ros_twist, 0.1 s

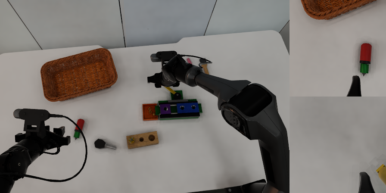R 442 -101 65, 22 -1 -98, -8 -100 0, 39. L 274 283 192, 54 -12 -84, -20 -98 1, 40. Camera 76 34 846, 38 -6 -92, -14 -99 0

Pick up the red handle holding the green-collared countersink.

right_twist: {linear: {x: 0.002, y: -0.001, z: 0.055}, angular: {x: 0.06, y: -0.02, z: 0.02}}
right_gripper: {position: 0.040}
left_twist: {linear: {x: 0.036, y: -0.046, z: -0.200}, angular: {x: 0.25, y: 0.98, z: -0.23}}
left_gripper: {position: 0.040}
